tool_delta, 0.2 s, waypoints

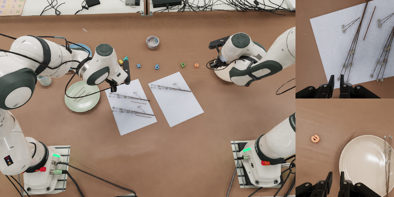R 382 1037 711, 5 95 31, 95 -14 28, 20. L -189 1072 600, -1 100 6, 13 6 -99, 16. Camera 1154, -1 90 44, 100 1 0

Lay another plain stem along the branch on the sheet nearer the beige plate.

R484571498492504528501 L429498488496484473499
